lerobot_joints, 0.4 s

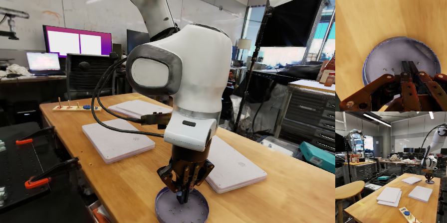R joints -17 30 -24 -131 30 156 43, 361 -364 23, -2 1 -100, 95 -32 -2, 2. Camera 107 -541 333, 67 66 -34, 72 -69 8
{"j1.pos": -17.0, "j2.pos": 30.4, "j3.pos": -24.3, "j4.pos": -130.9, "j5.pos": 30.0, "j6.pos": 155.6, "j7.pos": 42.5, "grip.pos": 2}

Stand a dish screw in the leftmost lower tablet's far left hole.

{"j1.pos": -14.7, "j2.pos": 21.0, "j3.pos": -21.7, "j4.pos": -135.6, "j5.pos": 23.5, "j6.pos": 150.6, "j7.pos": 30.3, "grip.pos": 0}
